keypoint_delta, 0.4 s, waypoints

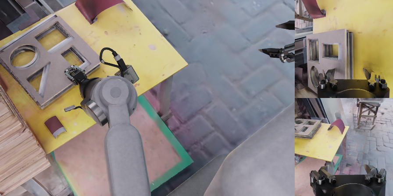R 300 792 550, -65 60 46, 59 2 80, 88. L -199 940 504, -44 73 52, 48 68 -55, 71. Camera 1335, 0 90 44, 100 0 0

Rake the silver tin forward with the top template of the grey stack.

L509509490501500497504509495
